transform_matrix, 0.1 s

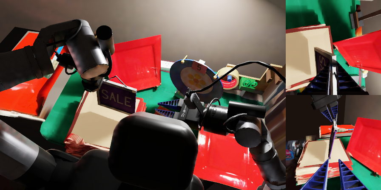R 311 -2 203, 14 98 -17, 99 -14 0, 25. L 346 216 245, 38 20 -91, 93 -12 36, 15. Camera -76 -40 843, 55 13 -83, 24 -97 0
right matrix: 0.022 0.991 0.135 0.311 0.171 -0.137 0.976 -0.002 0.985 0.001 -0.173 0.203; gripper: 0.025
left matrix: 0.038 0.926 0.376 0.346 0.973 -0.119 0.196 0.216 0.227 0.358 -0.906 0.245; gripper: 0.015

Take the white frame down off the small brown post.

right matrix: 0.023 0.991 0.135 0.311 0.172 -0.137 0.975 -0.002 0.985 0.001 -0.174 0.202; gripper: 0.024
left matrix: 0.042 0.925 0.378 0.343 0.973 -0.124 0.195 0.212 0.227 0.359 -0.905 0.245; gripper: 0.000
